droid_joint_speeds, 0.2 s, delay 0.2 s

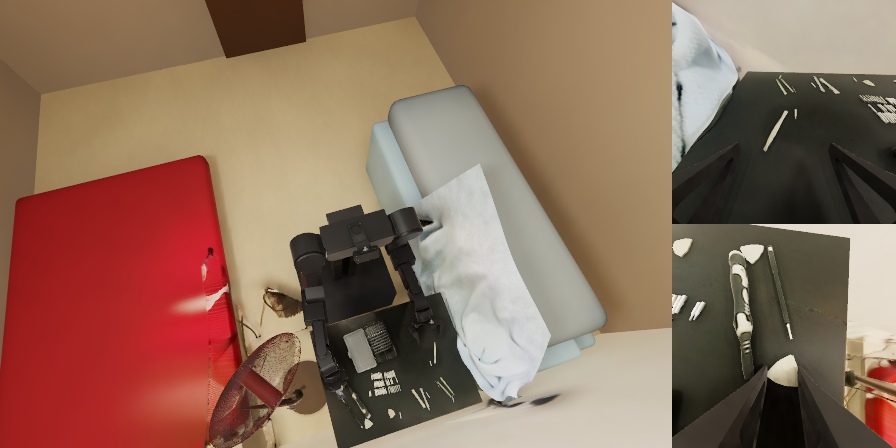R joints -17 3 -7 -84 -6 15 66, 511 -226 5, 59 11 -80, 14 -99 -3, 34. L joints -5 -5 0 104 5 0 -31, 440 224 53, 93 -1 -37, -1 -100 -1, 99. Camera 384 -202 1591, -37 11 -92, 30 96 0

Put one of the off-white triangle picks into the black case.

[-0.06, -0.01, -0.01, -0.21, -0.04, -0.02, 0.31, 0.69, 0.00, 0.00, 0.00, 0.00, 0.00, 0.00, 0.00, 0.01]
